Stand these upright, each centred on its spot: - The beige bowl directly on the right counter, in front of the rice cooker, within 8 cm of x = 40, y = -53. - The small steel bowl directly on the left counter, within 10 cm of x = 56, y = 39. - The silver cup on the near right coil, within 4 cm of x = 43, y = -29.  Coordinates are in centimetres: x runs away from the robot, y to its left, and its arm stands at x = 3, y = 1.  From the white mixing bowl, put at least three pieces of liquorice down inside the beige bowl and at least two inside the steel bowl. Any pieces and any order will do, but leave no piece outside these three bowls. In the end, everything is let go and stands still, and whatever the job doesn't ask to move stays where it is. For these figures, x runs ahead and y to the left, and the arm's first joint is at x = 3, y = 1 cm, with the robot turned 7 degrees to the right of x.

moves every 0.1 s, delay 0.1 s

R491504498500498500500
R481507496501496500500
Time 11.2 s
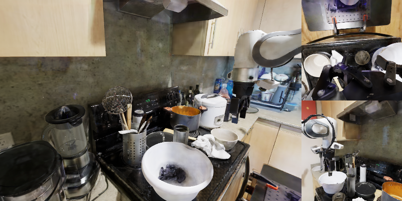C518 R595572394505600492426499433079e677479319

R468512493502492500500
R458515490502490500500
R463513491502491500500
R460514491502489500500
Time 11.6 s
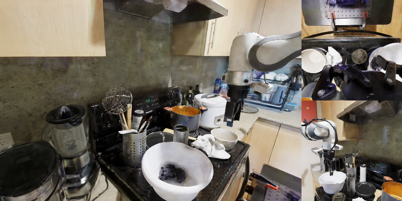C518 R587576392506600496432501427079e675477323

R457513492502488500500
R455512491502486500500
R452513491502484500460
R451514491503482500460
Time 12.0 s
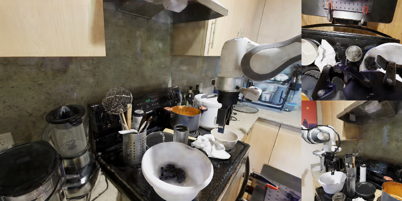C518 R576580389506600500442504419076e668474328

R456513494502483500460
R456514494503482500465
R454514495504481499473
R459512497504483499481
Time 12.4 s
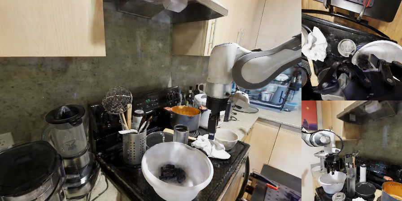C518 R562585385505600505458506409038e659472334

R458513497505482499490
R456514497505482499500
R459513498505483499500
R457515497504483499500
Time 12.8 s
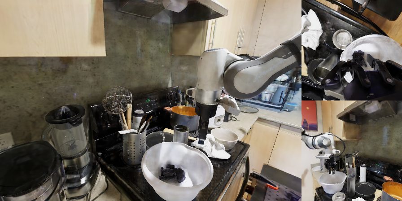C518 R553589383504600509471510405032e650472338

R455518497504482499500
R455519497505483499500
R454523498505484499500
R456525498504485499500
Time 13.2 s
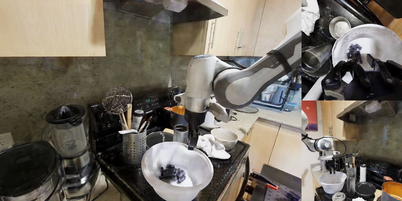C518 R541595381502599514487514402032e640472343

R462524499503487500500
R468523501502490500500
R474520503502493500500
R479517504502494500500
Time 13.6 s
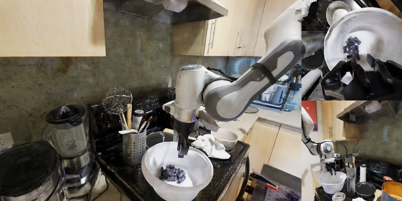C518 R532603380501599516497516401032e630475348

R482513503502496500500
R486508502502497500500
R489507503
R491506503
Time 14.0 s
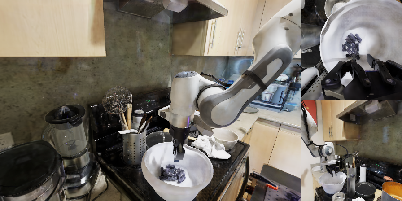C518 R530607380501599516500516401032e626476350

R492507504
R493507504
R493508504
R494506505
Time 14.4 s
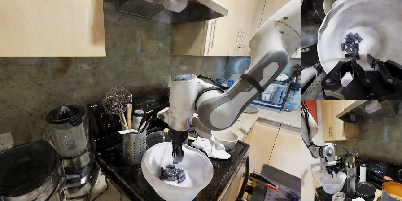C518 R529609380501599516501516401032e624477351

R494503505
R495500505
R495498505
R495498506
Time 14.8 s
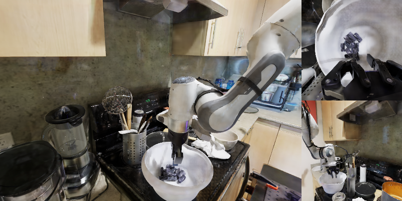C518 R529610380501599516501516401032e623477351

R495498506
R495498505
R495498505
R496498505
R496498505
R496498505
R496498505
R496498505
R496498505
R497499504
R498500502
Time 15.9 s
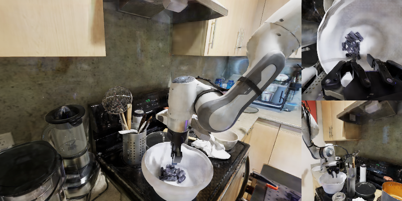C518 R528610381501598517500517402032e623477352

hold
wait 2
R500509502500499500500
R500519504
R501533506500498499500
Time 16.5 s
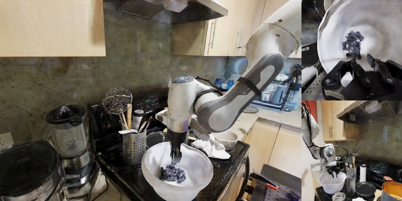C518 R528612382500598518501518402032e620479353

R502540507499497499500
R502535505
R501531505
R501525505500498500500
